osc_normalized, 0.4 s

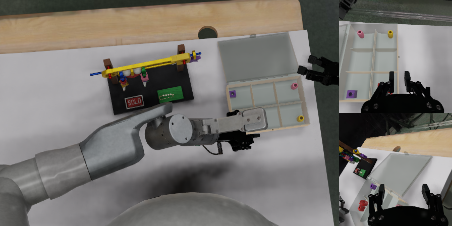R 429 -349 81, 51 79 -32, 49 -58 -65, 68. L 284 -193 94, 5 -77 -64, -100 -6 -1, 19. Camera 133 11 1190, 19 -2 -98, -8 -100 0

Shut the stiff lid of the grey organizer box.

[-0.009, 0.102, -0.083, -0.003, 0.000, -0.012, -0.98, 0.001, 0.006, -0.092, -0.004, 0.000, 0.000, 0.49]
